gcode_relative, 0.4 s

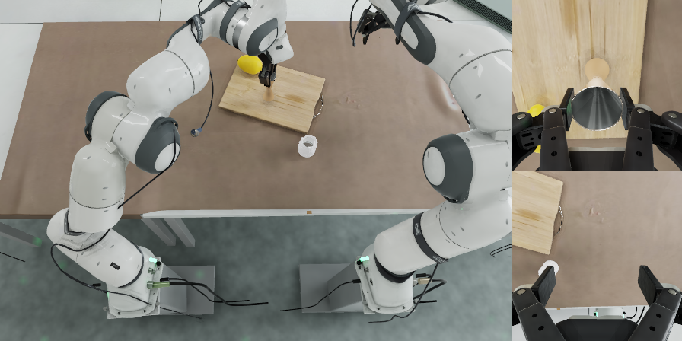R 540 -346 323, -3 -1 -100, -3 -100 1, 88. L 558 -43 142, -2 -3 -100, -93 37 1, 47. Camera -194 20 1148, 39 -1 -92, -2 -100 1

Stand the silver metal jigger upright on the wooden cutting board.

T2 G91 G1 X-0.4 Y-0.1 Z-0.2 A-0.4 B0.3 C0.4 S7.1
